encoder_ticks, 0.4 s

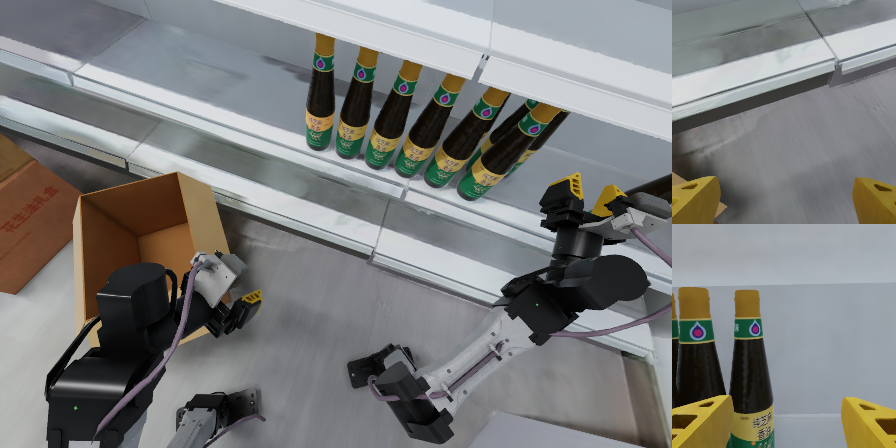R joints -68 70 85 7 -32 13, 214 -518 586, 79 -52 32, -55 -84 -1, 54. L joints -15 64 93 -71 31 24, 223 82 393, 49 -65 -58, -80 -60 1, 65. Camera 65 -6 905, 43 -20 -88, -23 -97 11
1277,2842,3020,2123,1683,2191,54,1872,2780,3103,1242,2396,2318,65

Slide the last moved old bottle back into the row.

1161,2938,3095,2189,1553,2266,55,1872,2780,3103,1242,2396,2318,66
